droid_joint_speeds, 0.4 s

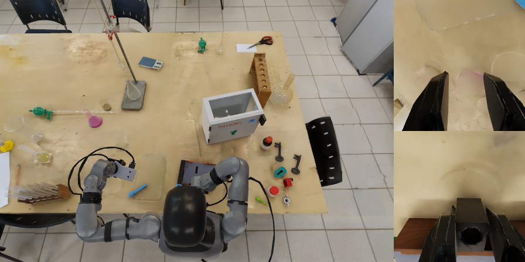R joints -108 -29 115 -32 8 25 43, 163 -23 20, -1 0 -100, 11 99 0, 28. L joints -115 116 -104 -5 -6 -19 -71, 238 311 153, 28 -4 -96, -91 32 -27, 33. Camera -12 -25 1024, 44 1 -90, 0 -100 -1

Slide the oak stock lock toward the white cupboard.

[-0.06, -0.10, 0.05, -0.06, -0.06, -0.10, 0.00, 0.85, 0.00, 0.00, 0.00, 0.00, 0.00, 0.00, 0.00, 0.59]
